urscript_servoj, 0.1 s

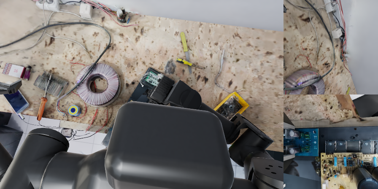R joints -19 -25 61 -111 63 -2 97, 254 -16 64, 0 0 -100, 39 92 0, 43. L joints 28 22 61 -113 1 29 -86, 256 541 242, 70 -40 -59, -50 -87 0, 107. Camera 114 34 922, 18 3 -98, 14 -99 0
servoj([-0.3283, -0.4296, 1.0716, -1.9435, 1.0976, -0.0400, 1.6981]) # right
rq_move(151) # right
servoj([0.4929, 0.3920, 1.0722, -1.9731, 0.0122, 0.5026, -1.5061]) # left
rq_move(0) # left

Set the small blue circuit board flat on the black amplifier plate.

servoj([-0.3366, -0.4296, 1.0727, -1.9256, 1.0905, -0.0543, 1.6844]) # right
rq_move(255) # right
